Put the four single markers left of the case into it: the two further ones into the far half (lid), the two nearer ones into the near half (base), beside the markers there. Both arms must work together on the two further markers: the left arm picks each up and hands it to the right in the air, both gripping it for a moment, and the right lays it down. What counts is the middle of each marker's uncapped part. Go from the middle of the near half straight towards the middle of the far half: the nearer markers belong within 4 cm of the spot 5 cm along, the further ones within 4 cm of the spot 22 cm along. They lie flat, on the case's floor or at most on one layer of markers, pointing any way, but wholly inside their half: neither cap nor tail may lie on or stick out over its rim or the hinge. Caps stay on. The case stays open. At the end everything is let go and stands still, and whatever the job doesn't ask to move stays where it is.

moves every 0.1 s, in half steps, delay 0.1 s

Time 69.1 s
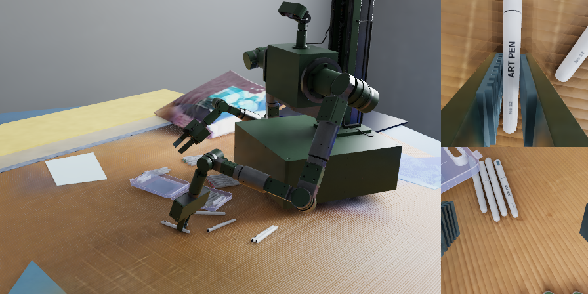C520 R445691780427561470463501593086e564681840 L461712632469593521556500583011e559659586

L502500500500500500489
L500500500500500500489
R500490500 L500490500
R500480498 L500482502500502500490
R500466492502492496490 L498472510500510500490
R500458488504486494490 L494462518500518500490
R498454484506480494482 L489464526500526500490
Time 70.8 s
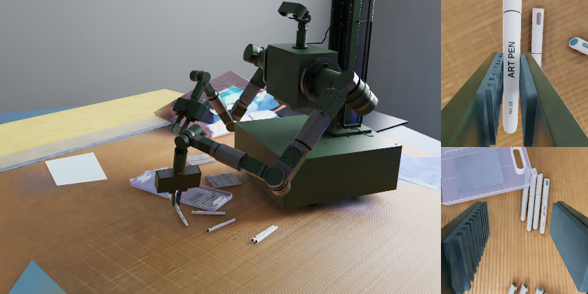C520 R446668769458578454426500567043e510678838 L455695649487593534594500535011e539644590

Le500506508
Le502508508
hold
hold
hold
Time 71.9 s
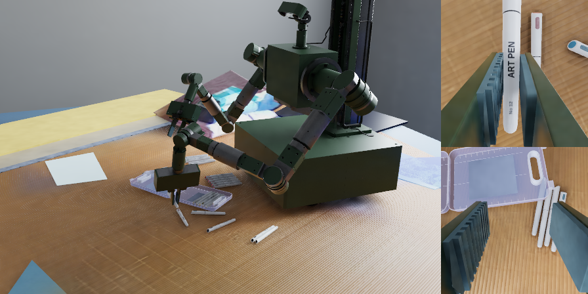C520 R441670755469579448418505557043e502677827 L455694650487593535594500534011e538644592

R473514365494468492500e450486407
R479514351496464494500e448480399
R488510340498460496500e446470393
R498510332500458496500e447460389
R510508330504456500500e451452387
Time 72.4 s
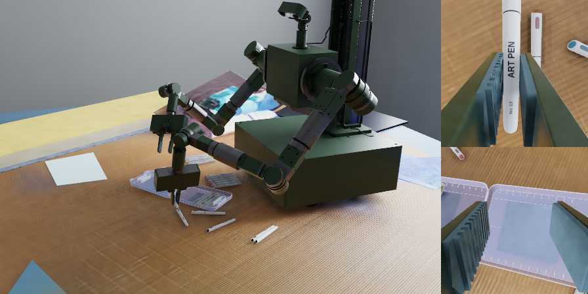C520 R437675716493579440404511526043e490671802 L455694650487593535594500534011e538644592

R520508336506456502500e457446389
R528508347508456504500e462440393
R533510361510458508500e468436399
R535510377512462510500e474434407
R532510397514466510500e480436416
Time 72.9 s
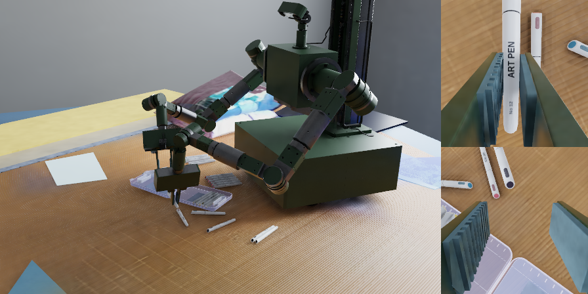C520 R444679679511585448401506488043e480656776 L455694650487593535594500534011e538644592

R528510417514470510500e488440426
R524510435512474510500e493448438
R517508450510480508500e495456452
R511506466508486506500e497468466
R506502482504492504500e500482480
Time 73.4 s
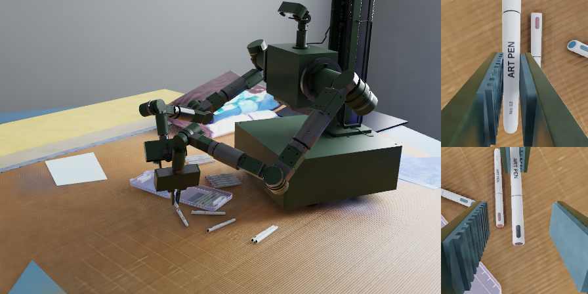C520 R449682663514591460406500467043e478644762 L455694650487593535594500534011e538644592

R502500494e500494494
hold
hold
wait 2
L500486500
L500472502
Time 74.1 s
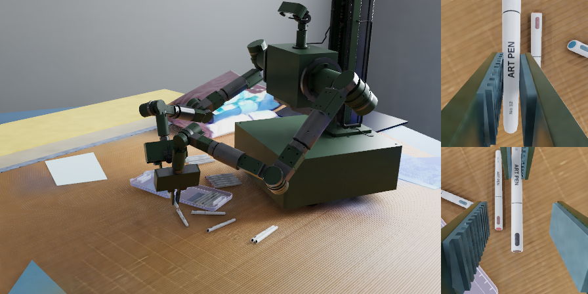C520 R449682662514591461406500466043e478643760 L455694649488593534594500534011e537643592

L498452504
L496438504
L496446504
L498460504
L498480502
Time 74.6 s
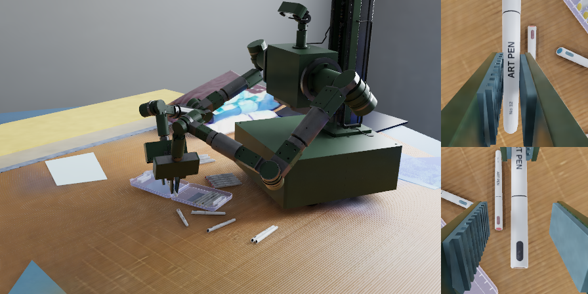C520 R449682662514591461406500466043e478643760 L454681650488593534594500534011e534639591

L498494500
hold
hold
R500500500500500500460
R500500500500500500460
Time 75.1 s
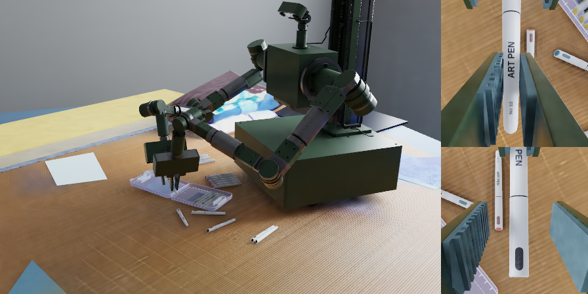C520 R449682662514591461406500466027e478643760 L454681651487593534594500534011e534639591

R500500500500500500474
R500500500500500500489
R500500500500500500489
R500500500500500500489
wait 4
L500500500500502500522
L500500500500502500522
L500500500500500500515
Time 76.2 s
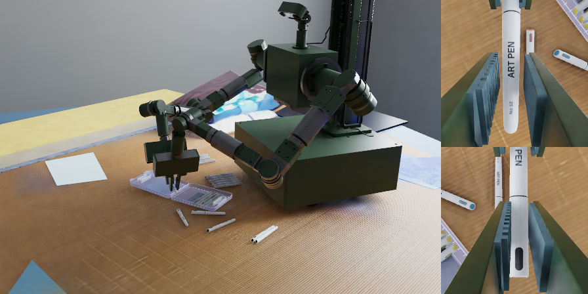C520 R449682662514591461406500466012e478643760 L454681650488593534594500534033e534638591

hold
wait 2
L504486488500500500507
L509472476500500500507
L509466470500500500505
L511466472
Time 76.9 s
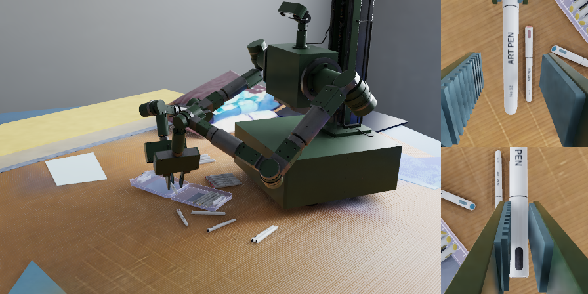C520 R449682662514591461406500466012e478643760 L456676647488593535594500533041e534637589

L506480484
L500496494
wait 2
R496502506500502500490e502506506
R487510524498512498490e503524522
R479522550498524496490e507546544
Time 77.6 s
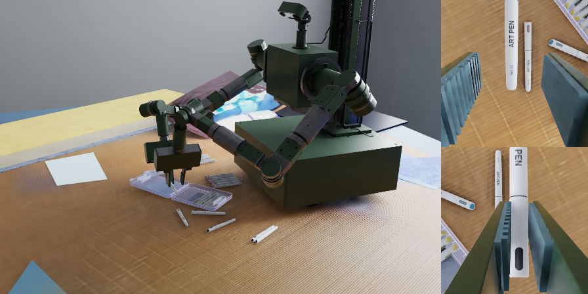C520 R448683665513590459404500471012e479648765 L456674645488593535594500533041e535636587

R468534577500534496490e512564566
R462542603500544496490e522576583
R459546627500550496490e532584599
R463550647500554496490e541584609
R468548657502556498490e549578613
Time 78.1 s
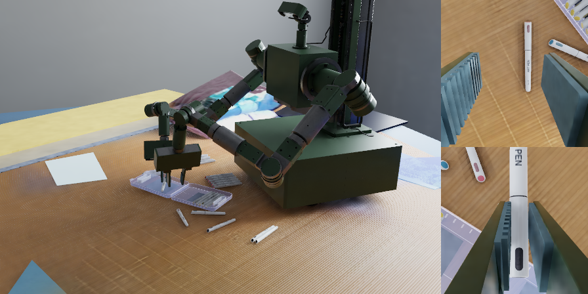C520 R439692691499590456401503509012e485663783 L456674645488593535594500533041e535636587

R476542661504554502490e555568611
R484534654504548504490e556554603
R495526634504542504490e550540589
R500516604504532502490e538526567
R501508564504518502490e523514541
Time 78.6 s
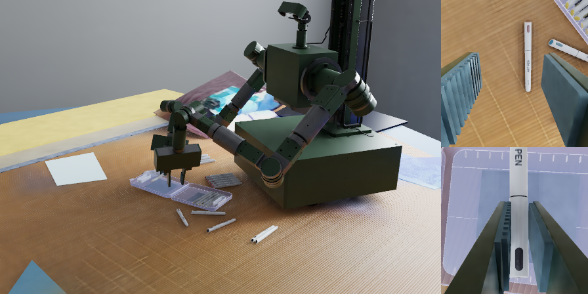C520 R436699727480591463413500549012e496676805 L456674645488593535594500533041e535636587

R499504526502506502490e510504516
R500500504
hold
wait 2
L506534504e514526506
L522612515e541578523
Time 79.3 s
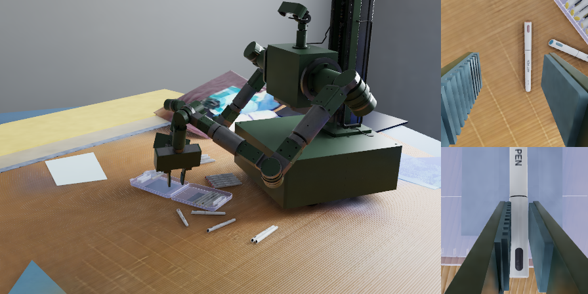C520 R436700730478591464414499551012e499677809 L456676645487593535594500534041e537639588

L541668525e567612538
L543642527e563594533
L524566513e532542517
L504514504
hold
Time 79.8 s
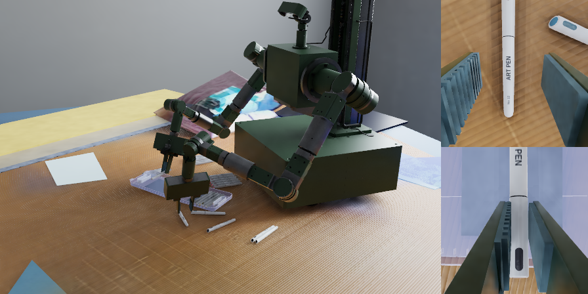C520 R436699730478591464414499551012e499677809 L463702649488593535594499534041e546654593

hold
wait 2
R500510498 L500506498500498502492
R498518496 L500514496500498502492
R498518496500502498490 L500518496
R500512496 L500512496
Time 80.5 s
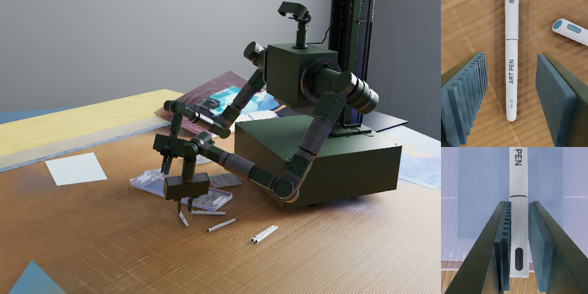C520 R435702730478591464415499552012e499678810 L463703649487593535594501534034e547655593

R500512498 L500512498
R500514498 L500512498
R500514498 L500512498
R500512498 L500512498
R500510500 L500510500
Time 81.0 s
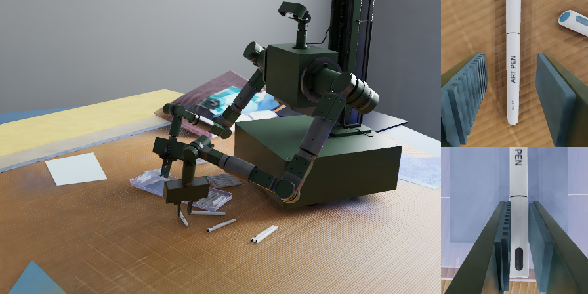C520 R435705730478591464415500552012e500678810 L462706648487593535594501534034e548656593

R500510500 L500510500
R500508498 L500508498
R500508500 L500508498
R500508500 L500508500
R500506500 L500506500
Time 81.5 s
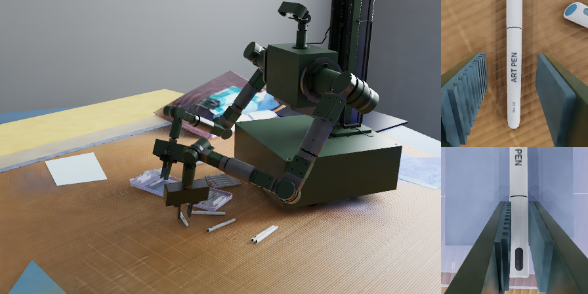C520 R435707729478591464415500552012e501679810 L462708648487593535594501534034e548656594

R500506498 L500506500
R500506500 L500506500
R500506500 L502506500
R500506500 L502506500
R500506500 L500506500
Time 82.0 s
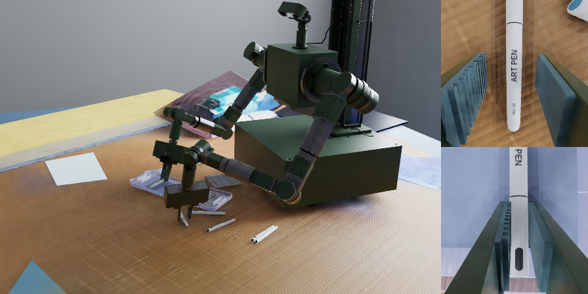C520 R435708729478591464415500552012e502679810 L463710648487593535594501535034e548657594

R500506500 L500506498
R500508500 L500506498
R500508500 L500506500
R500504500 L500506500
hold
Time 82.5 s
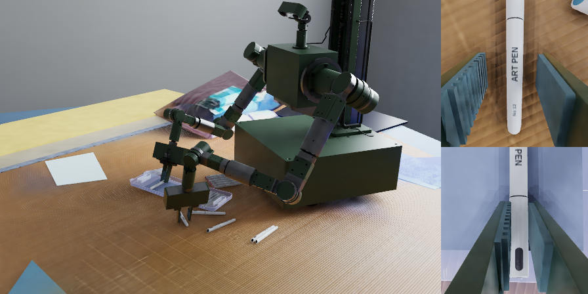C520 R435710729478591464415500552012e502679810 L462711648487593535594501535034e549657594

hold
hold
hold
L500502500500498500490
L500504500500498500490
R500502500500500500514 L502504500500500500473
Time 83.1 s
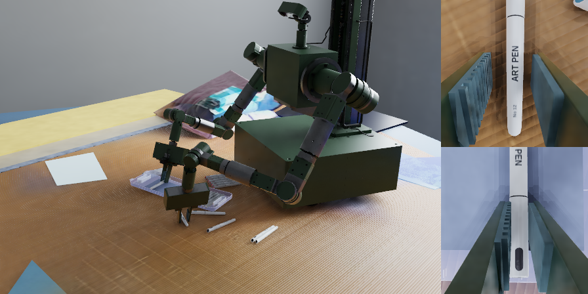C520 R435710729478591464415500552012e502679810 L462712648486593535594501535024e549657594

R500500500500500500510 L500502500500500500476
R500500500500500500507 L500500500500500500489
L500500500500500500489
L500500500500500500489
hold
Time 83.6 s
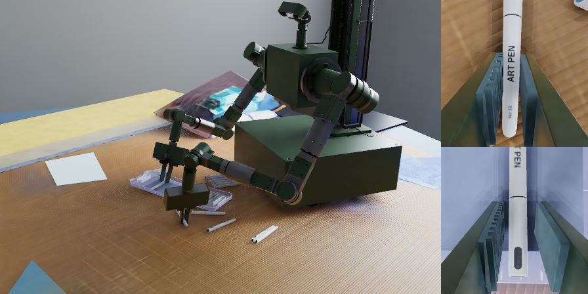C520 R435710729478591464415500552022e502679810 L462712648486593535594501535011e549657594

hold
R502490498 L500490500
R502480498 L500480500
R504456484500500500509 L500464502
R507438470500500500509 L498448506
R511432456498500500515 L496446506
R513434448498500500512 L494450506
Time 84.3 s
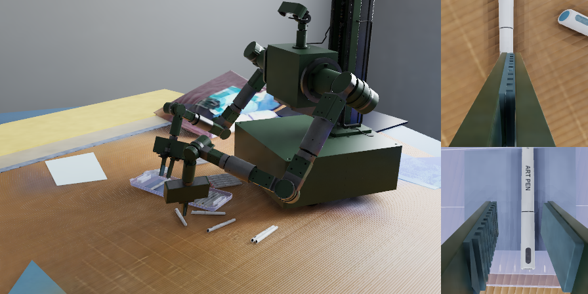C520 R437699724478591464415500552039e498677805 L463703648487593534594501535000e547655593

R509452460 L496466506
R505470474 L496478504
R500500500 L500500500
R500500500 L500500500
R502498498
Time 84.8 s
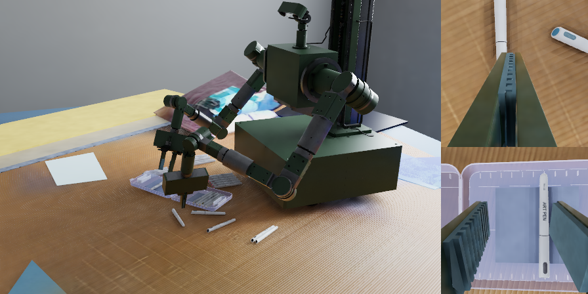C520 R438693719478591464415500552043e495675798 L462698649486593534594501535000e545653593

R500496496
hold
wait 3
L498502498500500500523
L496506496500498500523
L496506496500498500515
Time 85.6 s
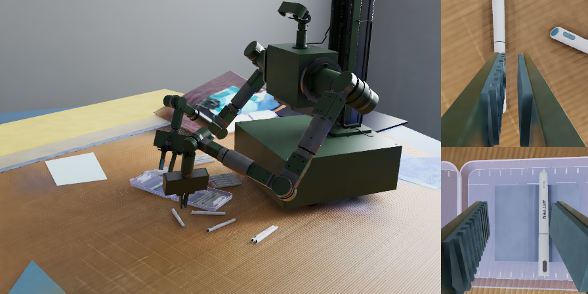C520 R438692718478591464415500552043e495675798 L462698649486593534594501535023e545653593

L496506496
L494506496500498500500
L496506496
L496506498500498500519
L496506496500496500519
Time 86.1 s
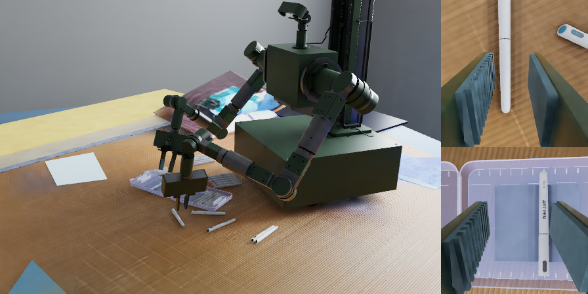C520 R438692718478591464415500552043e495674798 L460700648486593534593501537040e545653593

L496506496500498498505
L496506496
L496506496500498500500
L496504498
L498504498
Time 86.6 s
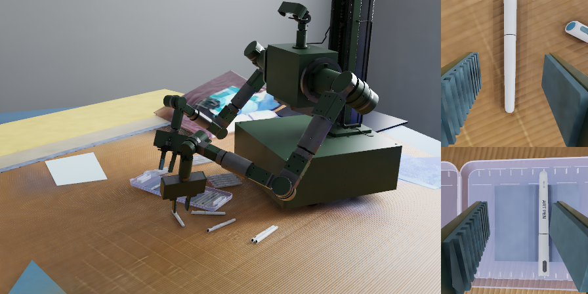C520 R438692718478591464415500552043e495674798 L459701647486593534592500538042e545653594

hold
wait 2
L500508502500500500492
L500516500500500500492
L500520500
L500514500
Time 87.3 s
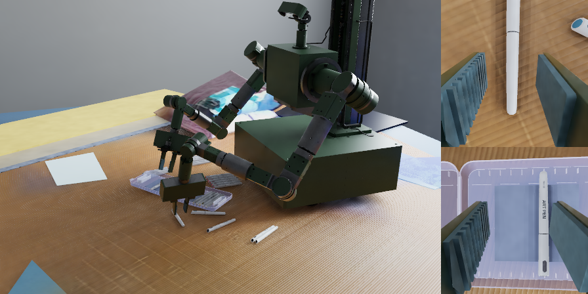C520 R438692718478591464415500552043e495674798 L459704647486593534592500539034e545654594

L500512500
L500512500
L500514500
L500512500
L500510500
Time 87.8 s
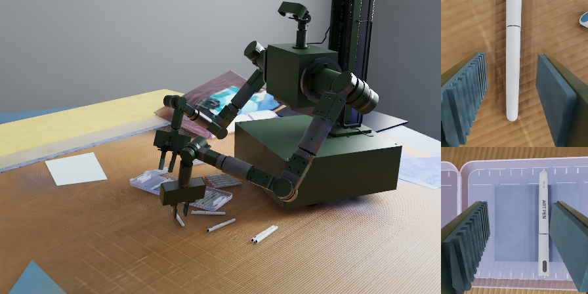C520 R438692718478591464415500552043e495674798 L459707647486593534592500539034e546655594

L500510500
L500510500
L500508500
L500508502
L500508500
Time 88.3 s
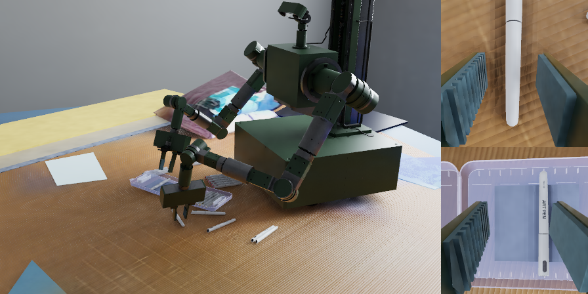C520 R438692718478591464415500552043e495674798 L459709647486593534592500539034e546656595

L500506500
L500506500
L500508500
L500510500
L500510500
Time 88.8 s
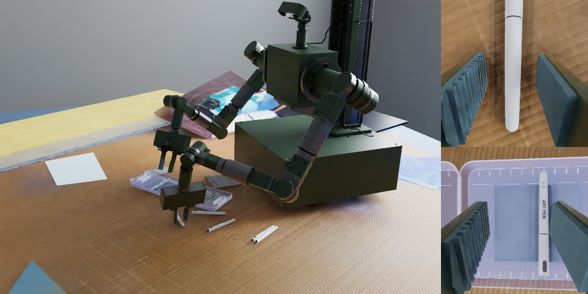C520 R438692718478591464415500552043e495674798 L459711647486593534592500539034e547656595

L500508500
L500504500
hold
hold
hold
L500500500500500500466
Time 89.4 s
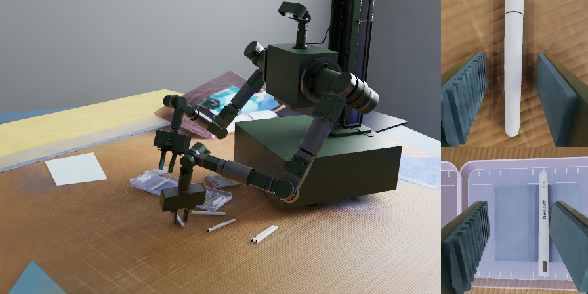C520 R438692718478591464415500552043e495674798 L459712647486593534592500539034e547656595

L500500500500500500466
L500500500500500500482
L500500500500500500489
L500500500500500500489
L500500500500500500489
L500486502
L500472502
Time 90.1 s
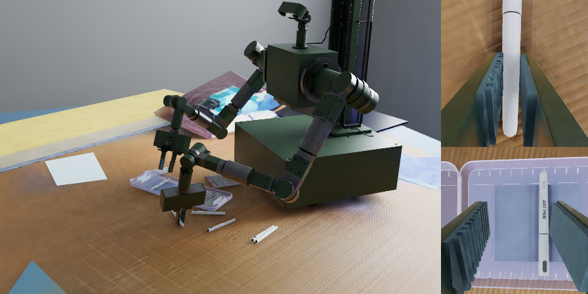C520 R438692718478591464415500552043e495674798 L459712647486593534592500539011e546655595

L498448504500504500490
L496426506502508500490
L494438504502506502490
L494458504500504502490
L498480502
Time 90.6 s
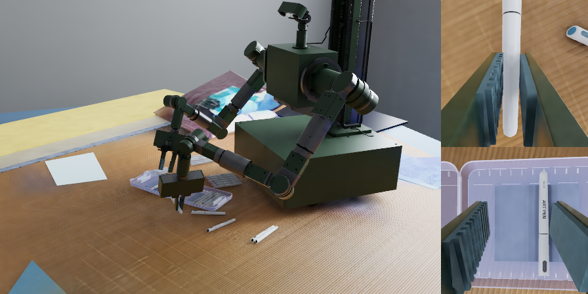C520 R438692718478591464415500552043e495674798 L459698648487593535594500534011e543652594

L498494500
hold
hold
R500500490500496500500e496496494
R503498458500484498500e487488474
R508496418500468498500e473474449
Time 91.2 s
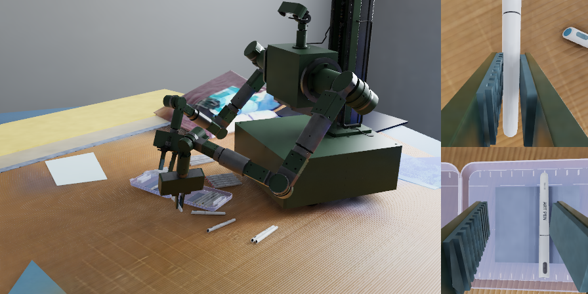C520 R438693715480591463412501548043e493672794 L458697648487593535594500534011e542651594

R515490384498454498500e464460429
R523484365498446498500e460448413
R531476355498442498500e460436405
R539474355498440500500e462428403
R543472367498442502500e470424407
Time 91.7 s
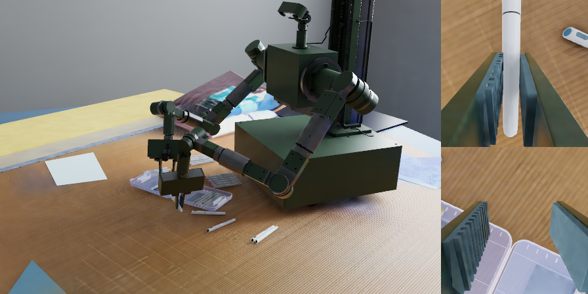C520 R445689681502591458400502500043e485660775 L458697648487593535594500534011e542651594

R543474387498448504500e478426417
R536478411498458504500e486434432
R528482435500468504500e491448448
R517488462500482502500e495466468
R506494486500494500500e498486488
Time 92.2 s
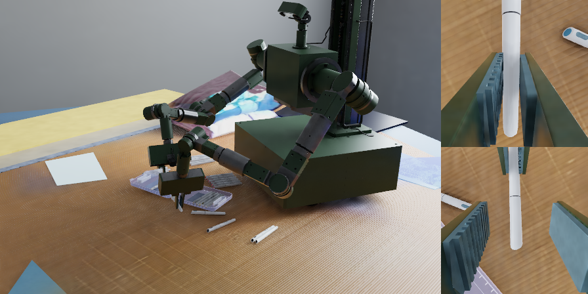C520 R453684660514591460406499466043e481646759 L458697648487593535594500534011e542651594

hold
hold
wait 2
L500486500
L500472500
L498450502
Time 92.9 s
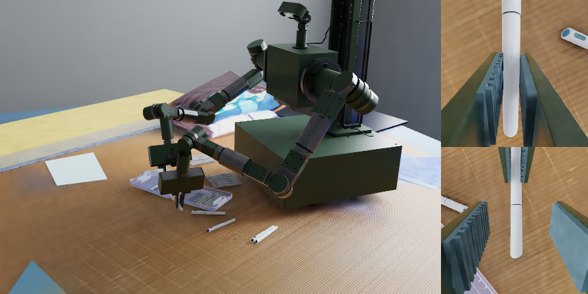C520 R453685660514591460406500466043e480644758 L458693648487593535594500534011e541649593

L498436502
L496446500
L498460500
L498480500
L498494500
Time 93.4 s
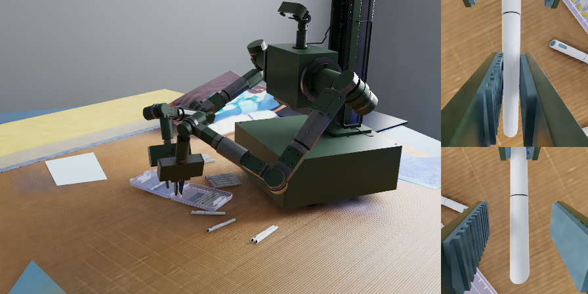C520 R453685660514591460406500466043e480644758 L458683648487593535594501534011e538646592

hold
hold
R500500500500500500460
R500500500500500500460
R500500500500500500474
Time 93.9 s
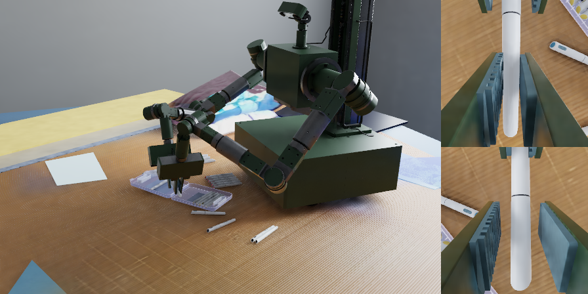C520 R453685660514591460406500466012e480644758 L458683648487593535594501534011e538645592

R500500500500500500489
R500500500500500500489
R500500500500500500489
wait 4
L500500500500502500521
L500500500500502500521
L500500500500500500515
hold
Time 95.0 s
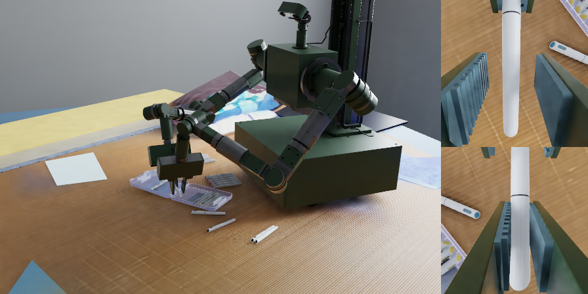C520 R453685660514591460406500466012e480644758 L458683648487593535594500534032e538645592

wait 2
L504486488500500500508
L509472476500500500508
L509466470500500500505
L511466470
L506480484
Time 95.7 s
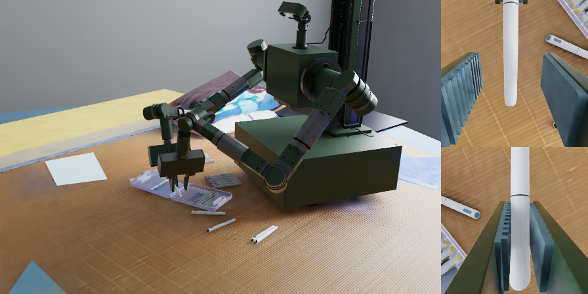C520 R453685660514591460406500466012e481644758 L460677643487593535594500534042e539643590

L500496496
L500500500
hold
R494504508500504500490e500506506
R481510530498514498490e501524526
R463520561498528496490e503548552
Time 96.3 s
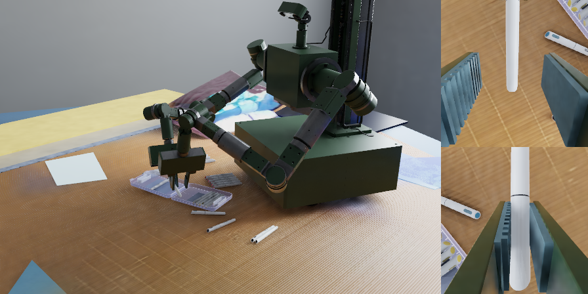C520 R451686663512590459404500472012e482650765 L460676643487593535594500534042e539642588

R446534595498542494490e506566578
R439542627500550494490e516578598
R436546655502556496490e525582615
R440546673502560498490e535578625
R450542681502560500490e543572627
